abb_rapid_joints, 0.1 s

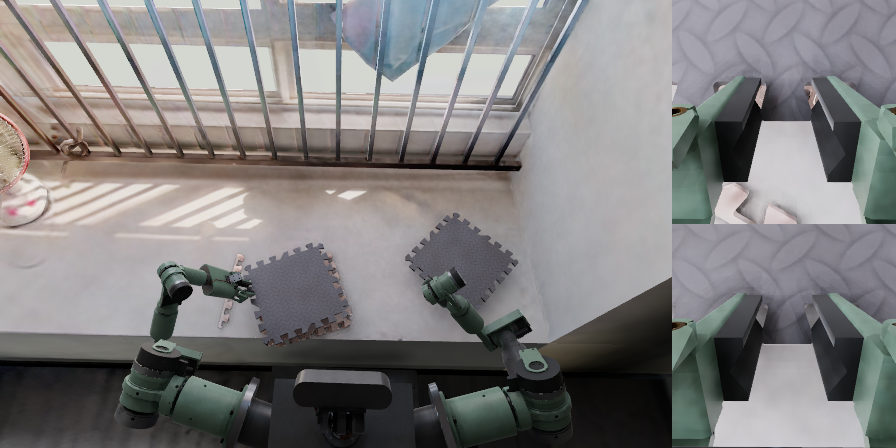R joints 134 -81 -110 -116 2 142 72, 407 -338 72, 36 -35 -86, -68 -73 1, 24. L joints 64 81 -91 -124 -48 116 19, 389 329 90, 20 -45 -87, -91 -40 0, 25. Camera -107 -1 1380, 51 3 -86, 4 -100 -1
T_ROB_R: MoveAbsJ [133.9,-80.9,-109.7,-116.2,2.2,141.5,72.4], vmax, fine, tool0;
T_ROB_R: g_MoveTo 24.0;
T_ROB_L: MoveAbsJ [64.3,80.6,-91.1,-123.6,-48.4,116.4,19.0], vmax, fine, tool0;
T_ROB_L: g_MoveTo 25.0;

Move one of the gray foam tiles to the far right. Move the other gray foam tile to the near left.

T_ROB_R: MoveAbsJ [134.1,-80.6,-109.3,-116.8,2.7,141.6,72.1], vmax, fine, tool0;
T_ROB_R: g_MoveTo 0.0;
T_ROB_L: MoveAbsJ [64.1,80.6,-91.1,-124.2,-48.3,116.6,18.6], vmax, fine, tool0;
T_ROB_L: g_MoveTo 0.0;
